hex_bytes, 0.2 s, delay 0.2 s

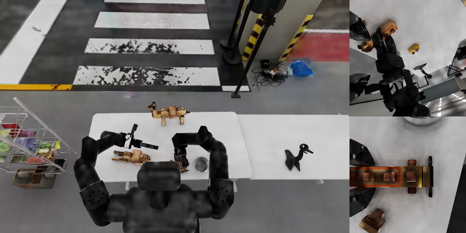R 66 1409 502, 3 100 1, -96 3 -28, 31. L -109 1241 518, 94 33 -8, 27 -87 -41, 58. Camera 1429, 1 85 53, 100 -2 0

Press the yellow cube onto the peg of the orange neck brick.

800800800800800800D40800800800800800800652
